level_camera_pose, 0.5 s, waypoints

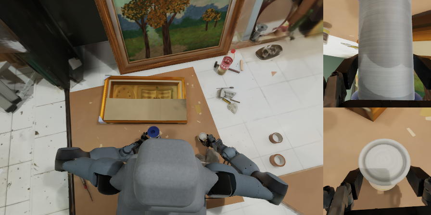R 342 1384 287, -42 72 55, 79 0 61, 62. L -56 1301 292, 61 53 59, -75 15 64, 75. Camera 1446, 0 93 37, 100 0 0
R585846322458572555579500561062 L486825323561553559425515564075

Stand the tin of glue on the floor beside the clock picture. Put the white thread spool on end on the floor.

R585846322458572555579500561021 L490832319567548557434503575033
